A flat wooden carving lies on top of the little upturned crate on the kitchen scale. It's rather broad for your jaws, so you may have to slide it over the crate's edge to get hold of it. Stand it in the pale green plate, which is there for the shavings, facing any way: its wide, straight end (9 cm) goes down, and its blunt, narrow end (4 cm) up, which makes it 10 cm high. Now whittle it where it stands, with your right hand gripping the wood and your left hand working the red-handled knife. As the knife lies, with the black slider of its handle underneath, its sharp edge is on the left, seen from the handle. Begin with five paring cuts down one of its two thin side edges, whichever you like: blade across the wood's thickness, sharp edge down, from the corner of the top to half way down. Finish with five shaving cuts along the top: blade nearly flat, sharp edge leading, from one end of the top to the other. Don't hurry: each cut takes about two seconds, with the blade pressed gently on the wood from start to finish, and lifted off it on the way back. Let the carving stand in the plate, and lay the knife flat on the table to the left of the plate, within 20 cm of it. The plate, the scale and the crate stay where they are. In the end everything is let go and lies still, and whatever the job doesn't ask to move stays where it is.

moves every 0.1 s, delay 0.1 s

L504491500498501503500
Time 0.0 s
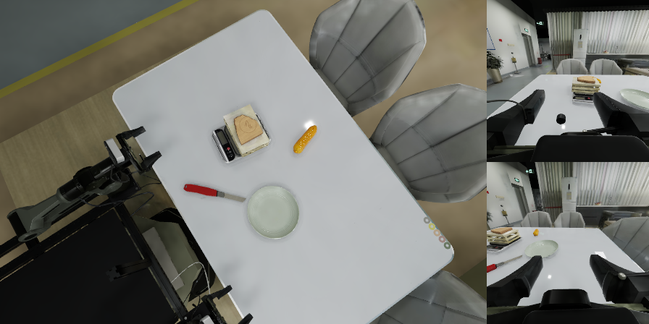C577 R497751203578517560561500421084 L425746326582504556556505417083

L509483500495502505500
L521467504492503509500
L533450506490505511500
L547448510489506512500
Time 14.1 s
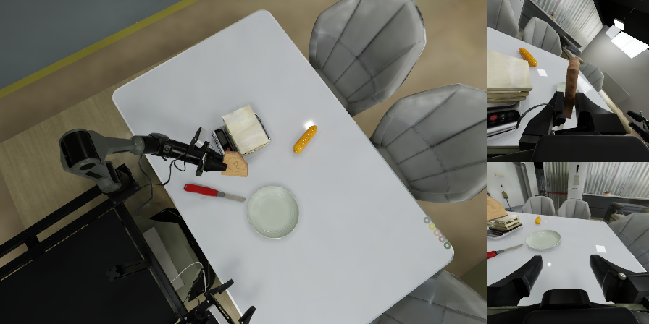C577 R499754209572532562568490427082 L486751306594522474489447416017

R522468561483475477492 L499500483531518493490
R520471566486471477495 L500501483530518493490
R514477569491466481493 L501502484530519492490
R509483570493462485495 L501503484529519492490
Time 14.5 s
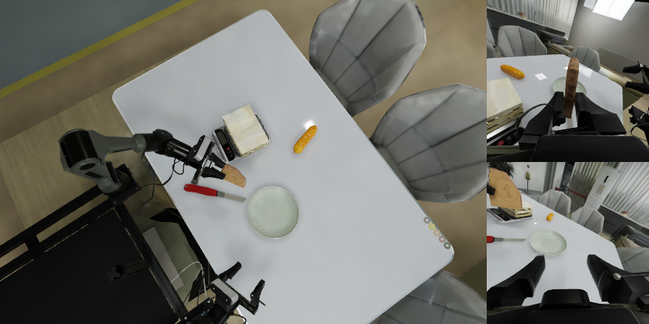C577 R506749226560534572579461452072 L486750299588526460463482409017

R503490567495460490494 L502505483529520491490
R501493560496462493500 L503507484528519491490
R499496553498464496495 L504509485527519491490
R499498548498465498500 L504510486526519491490
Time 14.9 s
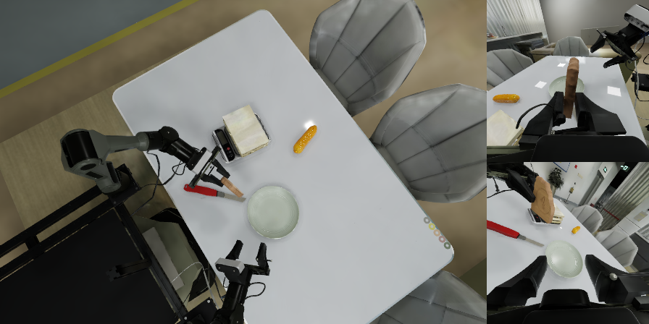C577 R505751247524538589588453496065 L486749292579531446440519423017

R500498539499470498500 L505510489522516492490
R501497532499474498500 L505510492519513493490
R504493524501482498500 L506510496513508495490
R505490519502488497500 L506509500509505497490
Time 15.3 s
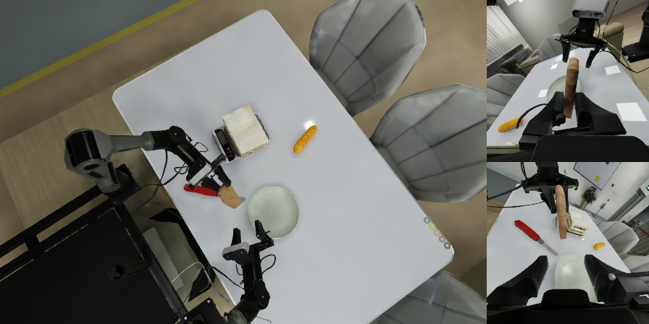C577 R502756259488542590584456532063 L486750287568538438428546448017

R507486513503495497500 L507508503504500500490
R509483509504500496500 L507507505500497501490
R511481507504503496500 L507506506498495502490
R511480506505505496500 L507506507497494503490
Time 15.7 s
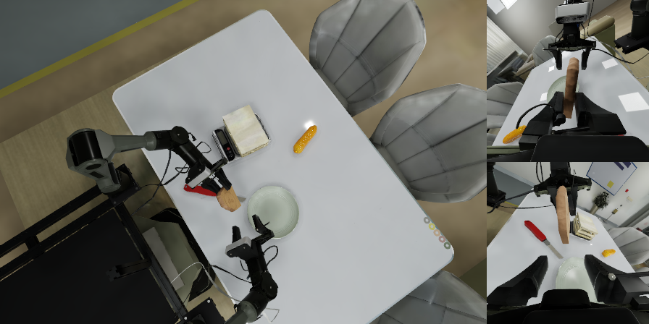C577 R501758261477543587580458542063 L485751285565540435426552458017

R512480506505505496500 L507506508497493503490
R512480506505505496500 L507506508497493503490
R511482505504504496500 L507505507497493503490
R508486504503504496500 L505504506498495502490
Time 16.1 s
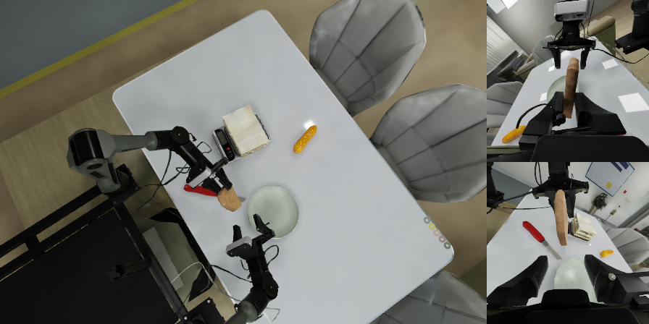C577 R502757262479542588580456540063 L486752286566540436426551456017

R505491502502503498500 L502503504499497502490
R503496501 L500502502
hold
hold
